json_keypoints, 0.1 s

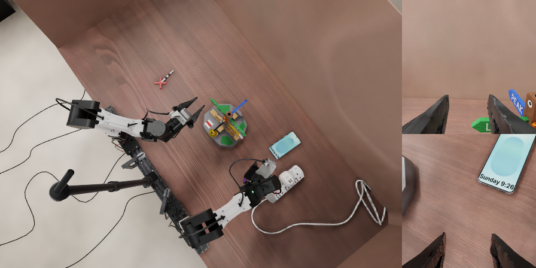R 421 -239 88, 56 34 -76, 41 -91 -10, 40. L 339 101 306, 99 11 11, 12 -99 -6, 38. Camera 181 -132 1406, 8 12 -99, 81 -58 0
{"right": {"points": [354.0, -279.3, 178.7, 408.8, -211.7, 90.8, 433.2, -266.3, 84.5]}, "left": {"points": [220.5, 87.6, 292.2, 342.4, 72.5, 304.1, 335.4, 129.9, 307.5]}}

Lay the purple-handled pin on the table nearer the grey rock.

{"right": {"points": [362.3, -273.8, 179.9, 407.3, -212.4, 82.4, 434.3, -266.5, 79.6]}, "left": {"points": [235.3, 118.0, 314.2, 357.4, 102.9, 324.0, 350.0, 159.1, 334.2]}}
